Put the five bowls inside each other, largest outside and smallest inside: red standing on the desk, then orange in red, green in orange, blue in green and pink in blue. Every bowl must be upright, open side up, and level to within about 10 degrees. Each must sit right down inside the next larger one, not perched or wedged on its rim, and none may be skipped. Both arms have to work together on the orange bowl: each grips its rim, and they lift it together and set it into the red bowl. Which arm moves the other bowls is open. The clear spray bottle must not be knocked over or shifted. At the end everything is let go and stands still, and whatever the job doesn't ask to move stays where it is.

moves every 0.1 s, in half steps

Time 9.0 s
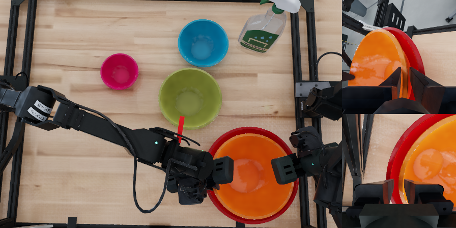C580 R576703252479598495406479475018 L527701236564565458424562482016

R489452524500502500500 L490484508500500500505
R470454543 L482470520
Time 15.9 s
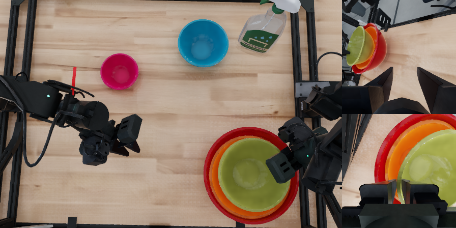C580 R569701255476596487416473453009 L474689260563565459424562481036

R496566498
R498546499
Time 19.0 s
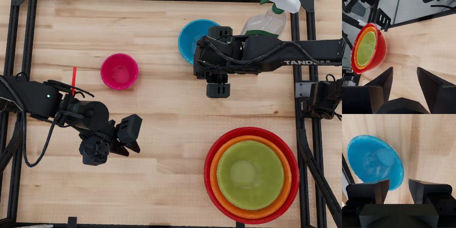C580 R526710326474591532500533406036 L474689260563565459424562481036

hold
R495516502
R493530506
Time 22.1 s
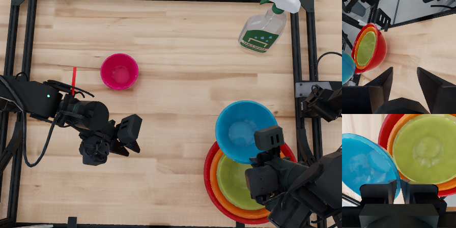C580 R550687252466590527521535409007 L474689260563565459424562481036

R541514380498492499493
R538518387
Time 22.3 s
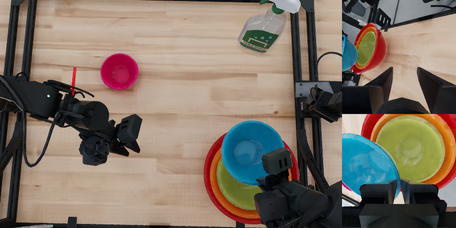C580 R553688243465590526523535409007 L474689260563565459424562481036

R526518417
R518516440
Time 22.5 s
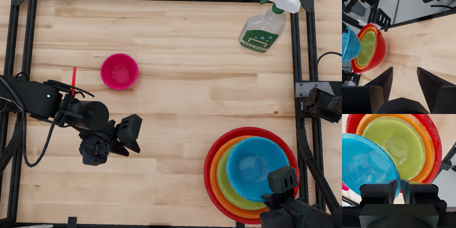C580 R556690232465590525523534409007 L474689260563565459424562481036

R508508473
R501502492
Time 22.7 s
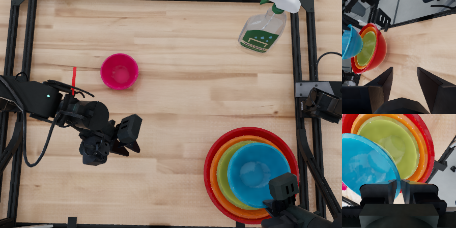C580 R557691229465590525524534409007 L474689260563565459424562481036

hold
hold
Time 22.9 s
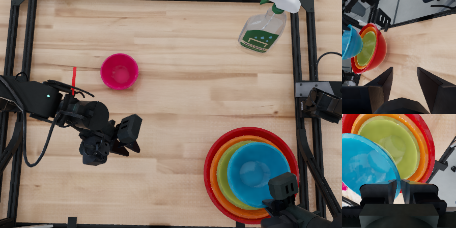C580 R556691230465590525523534409007 L474689260563565459424562481036

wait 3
R502522496498498499493
R503542493496498500493
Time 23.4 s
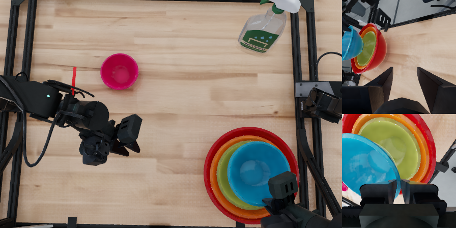C580 R557694230465590525524534409007 L474689260563565459424562481036

R503564497492500499493
R500572500486500496493
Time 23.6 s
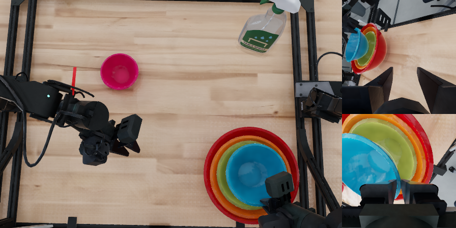C580 R557698229465591523524532408007 L474689260563565459424562481036

R498568504488500497493
R499558502490500498493
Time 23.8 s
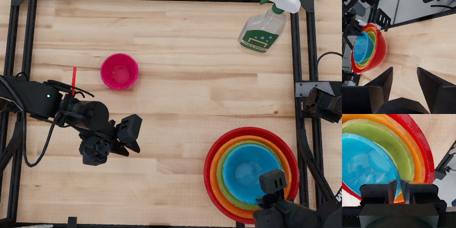C580 R557707230467593518524527407007 L474689260563565459424562481036

R500540500
R498528499
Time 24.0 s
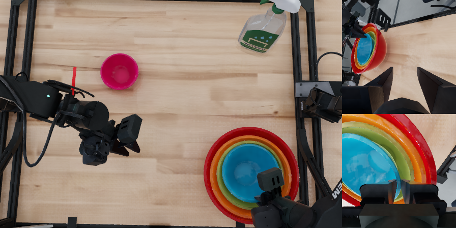C580 R557710230467593516524525406007 L474689260563565459424562481036

R498514499
R500506500
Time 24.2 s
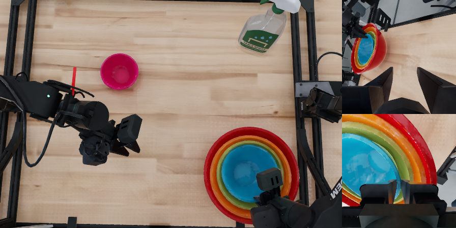C580 R557711230467593516524525406007 L474689260563565459424562481036

hold
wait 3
R500500500500500500514 L483492508
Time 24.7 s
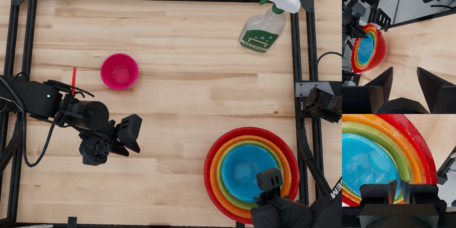C580 R557711230467593516524525406007 L474689260563565459424562481036

R500500500500500500510 L465488515
R505478498500500500508 L435474528
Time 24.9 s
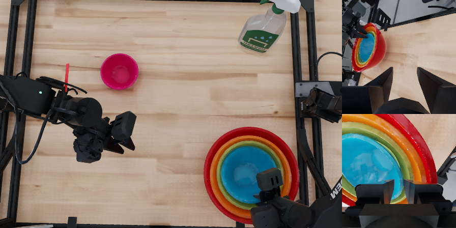C580 R557711230467593516524525406017 L469687262564565459424562481036

R510456498 L411466537
R493440516 L401462539501500503500
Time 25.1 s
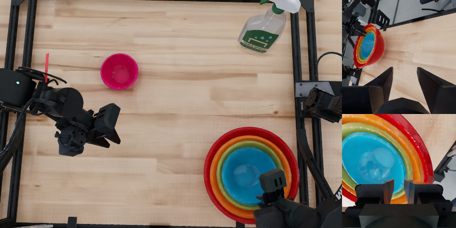C580 R558708229467593516524525406017 L463684265564565459424562481036

R469436539500498500500 L401464539
R434448569501496503518 L426470528
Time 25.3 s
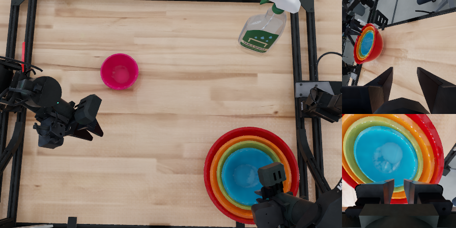C580 R554700235467593516525525406020 L451679270563566460423561481036

R412460588501494503518 L449480521
R400476600504494502512 L476492509
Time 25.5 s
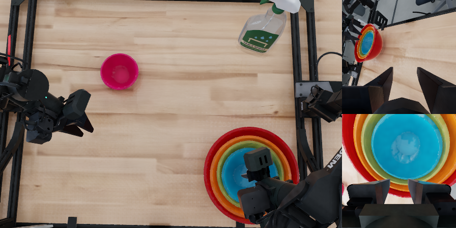C580 R544697244466593516526526407034 L447677271563566459423561481036

R399484597504492502500 L492498503
R397494598504490502500
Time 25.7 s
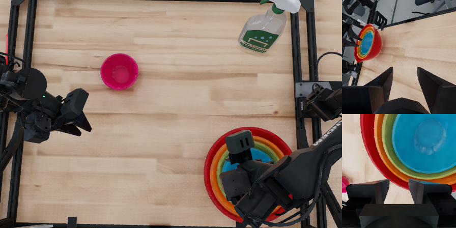C580 R534696254466593516529527408036 L446677271563566459423561481036

R394498599505488502500
R395500597505488502500
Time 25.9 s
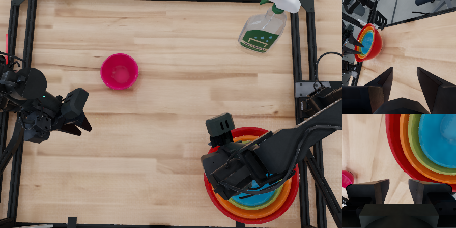C580 R524696264465592516533528410036 L446677272563566459423561481036

R395502597505488502500
R395508597505486502500
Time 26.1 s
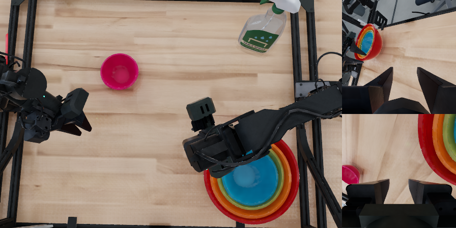C580 R516696272465592516535529411036 L446677272563566459423561481036

R395510597505486502500
R394514595505488502500
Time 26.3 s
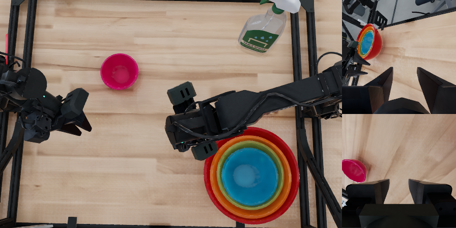C580 R503698284463592515540531414036 L446677272563566459423561481036

R395516593504490502500
R395524593504490502500
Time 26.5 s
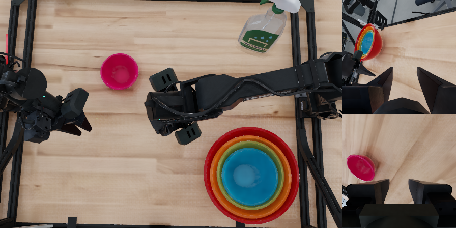C580 R495700291463592515542531415036 L446677272563566459423561481036

R395528593503490503500
R400538585503494503500
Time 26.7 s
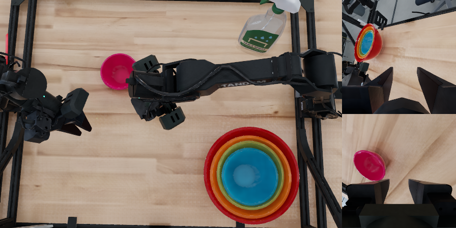C580 R482704303462591515545532417036 L446677272563566459423561481036

R407544574502496501500
R432546548
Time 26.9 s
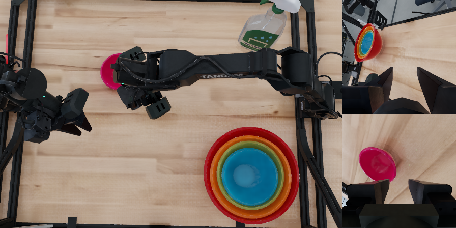C580 R475708308461591515546533417036 L446677272563566459423561481036

R456546530
R482528511
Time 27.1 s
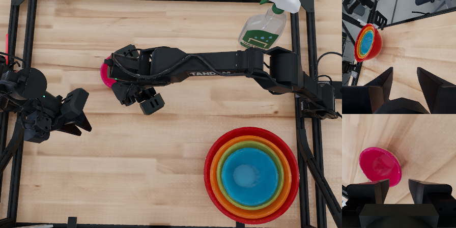C580 R471713312462591514547533418036 L446677272563566459423561481036

R495508502
hold
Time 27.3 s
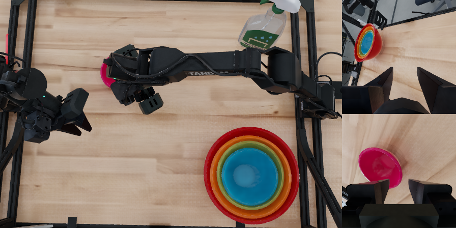C580 R470714312462591514546532418036 L446677272563566459423561481036

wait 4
R495514502
R490528502
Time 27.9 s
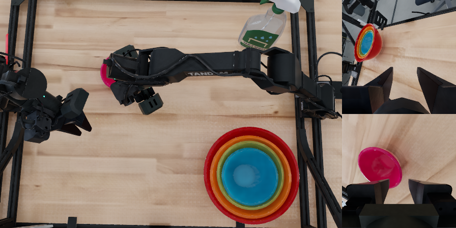C580 R469715312461591514546532418036 L446677272563566459423561481036

R485540504502498501494
R485546504502498501494
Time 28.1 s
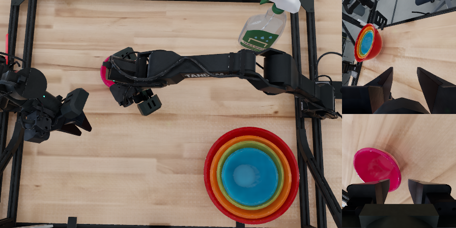C580 R468719312461591514547533418032 L446677272563566459423561481036

R487538505500500500492
R491528505500502500495
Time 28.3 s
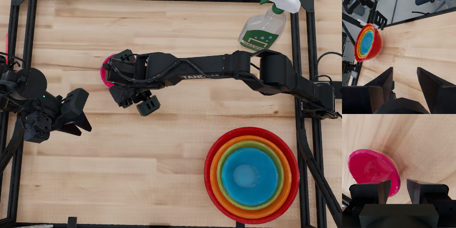C580 R467723313461591514547533418028 L446677272563566459423561481036

R496514500500500500471
R497504501500500500473
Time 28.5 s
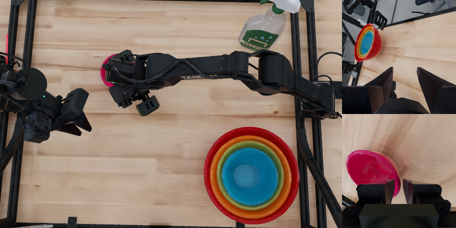C580 R467724313461591514547533418010 L446677272563566459423561481036

R500500500500500500486
R500500500500500500494
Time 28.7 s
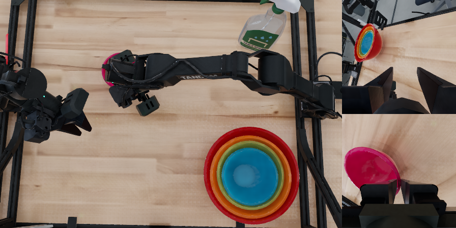C580 R467724313461591514547533418007 L446677272563566459423561481036

R500500500500500500494
R498498499499500502494
R507478494
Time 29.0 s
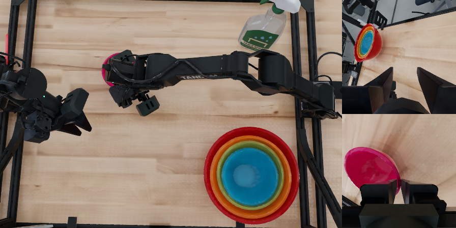C580 R467724313461591514547533418007 L446677272563566459423561481036

R516460490
R539442467
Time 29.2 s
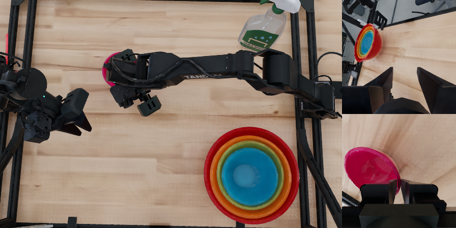C580 R469719311461591514547533418007 L446677272563566459423561481036

R562436449500502500494
R581438431501504498494
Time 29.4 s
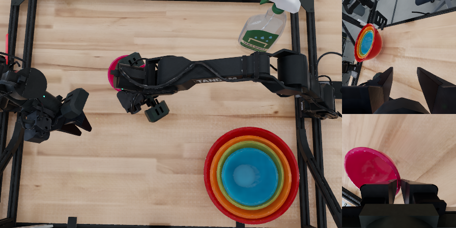C580 R476712305461591514547533418007 L446677272563566459423561481036

R589442424501506498494
R596450418498508499494
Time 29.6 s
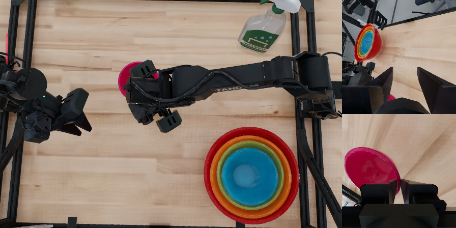C580 R482707299461591515546533418007 L446677272563566459423561481036

R596454418498510499494
R596460418498512499494
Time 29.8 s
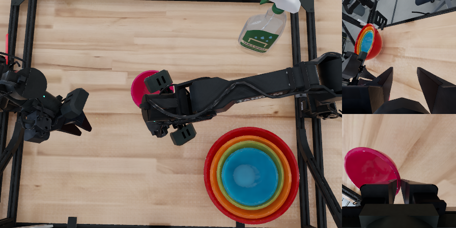C580 R494701289462591517542533416007 L446677272563566459423561481036

R597462416500512500494
R600466415500512500494
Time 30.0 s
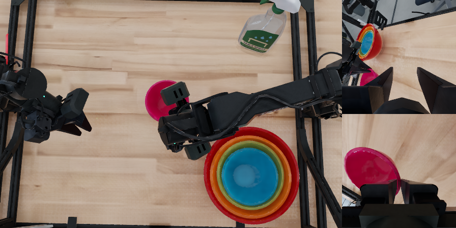C580 R504697280463591519539534414007 L446677272563566459423561481036

R600468415500512500494
R600474415498512499494
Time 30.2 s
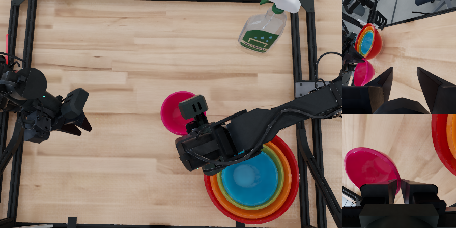C580 R511694274463591520536534413007 L446677272563566459423561481036

R600476414498512499494
R600482414501512498494
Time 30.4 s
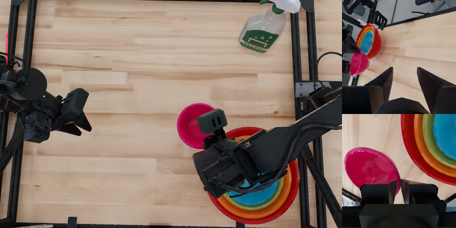C580 R521692265464591521533534412007 L446677272563566459423561481036

R602484414501512498494
R602490414500510500494
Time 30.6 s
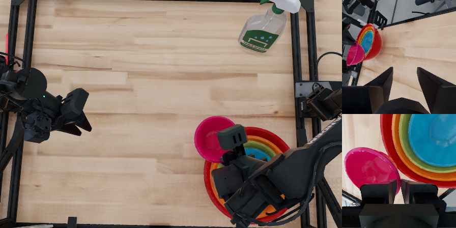C580 R534690254465591524529535411007 L446677272563566459423561481036

R603496413497508501494
R596510418498506499494
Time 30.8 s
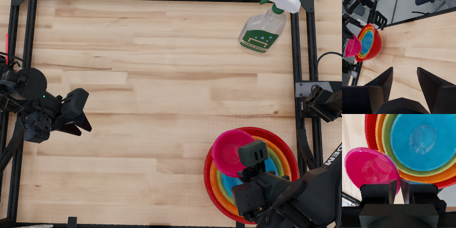C580 R541689247465590524527535410007 L446677272563566459423561481036

R588520426
R563526447
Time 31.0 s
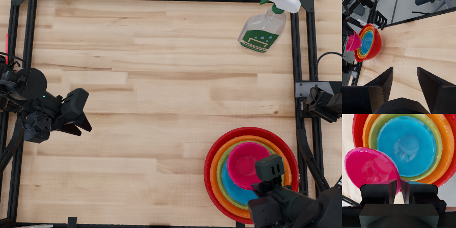C580 R550691239465590525525535410007 L446677272563566459423561481036

R543528462
R518518484
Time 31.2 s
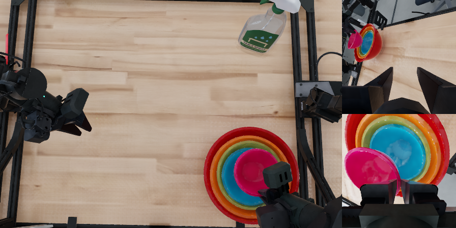C580 R555694235465590525525535410007 L446677272563566459423561481036

R507508494
hold
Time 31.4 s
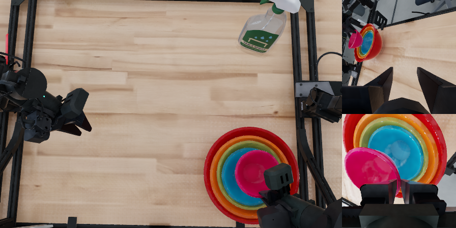C580 R556694235465590525525535410007 L446677272563566459423561481036

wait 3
R501520498
R502542496498502499494
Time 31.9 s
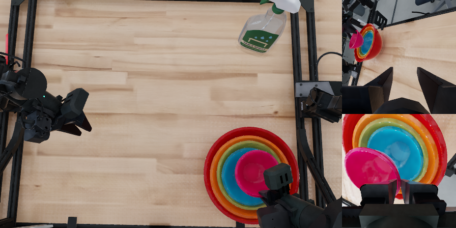C580 R556696235465590525525535410007 L446677272563566459423561481036

R502562496496502500494
R501572498494500499494
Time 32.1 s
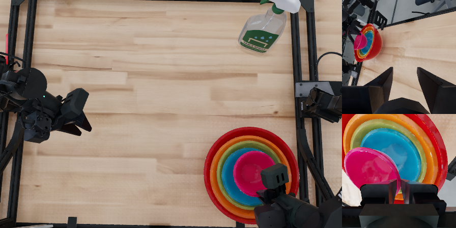C580 R556703234465591524524533409007 L446677272563566459423561481036

R501566498495500498494
R500554500495500498494
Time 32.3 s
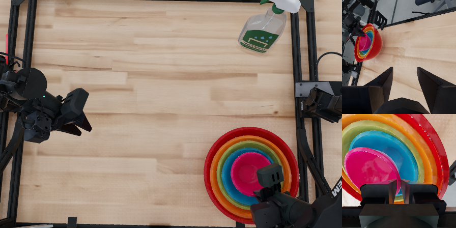C580 R556710234465591522524531408007 L446677272563566459423561481036

R498538499
R501530503
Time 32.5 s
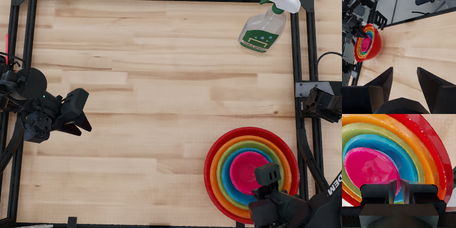C580 R556713235466592521524530408007 L446677272563566459423561481036

R500514500
R500506500
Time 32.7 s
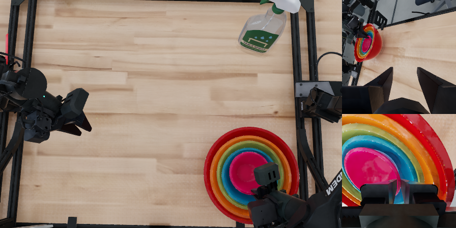C580 R556715235466592521524530408007 L446677272563566459423561481036

hold
hold
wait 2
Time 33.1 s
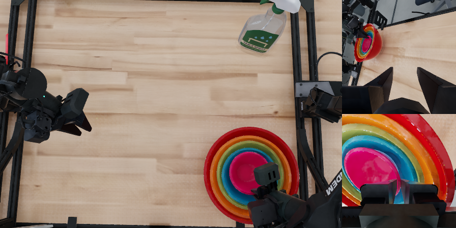C580 R556715235466592521524530408007 L446677272563566459423561481036

R500500500500500500514
R500498500500500500511
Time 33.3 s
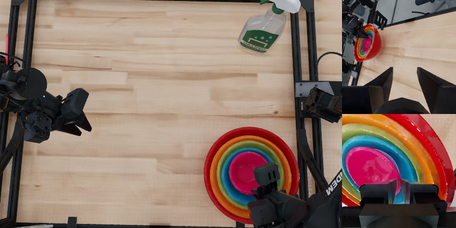C580 R556715235466592521524530408012 L446677272563566459423561481036

R503482497500500500508
R509466495
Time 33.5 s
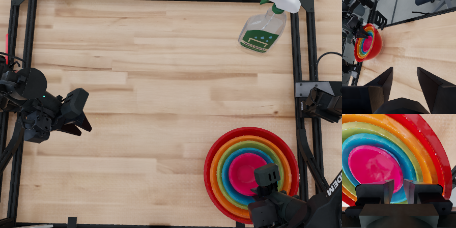C580 R556713234466592521525530408017 L446677272563566459423561481036

R520438505
R525420518
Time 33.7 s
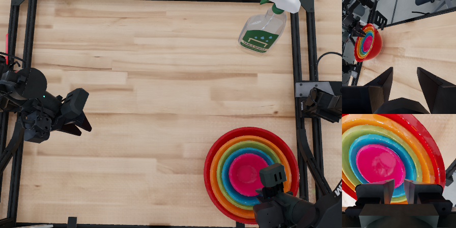C580 R558706234466592521525530408017 L446677272563566459423561481036

R527418536500500500511
R530428551500500500511
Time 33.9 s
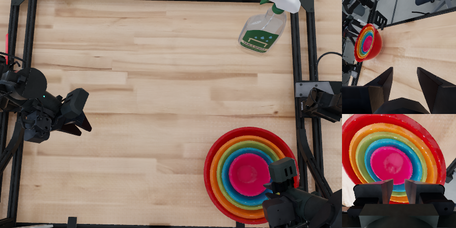C580 R561698238466592521525531408024 L446677272563566459423561481036

R522450545500500500515
R515470535500502500509
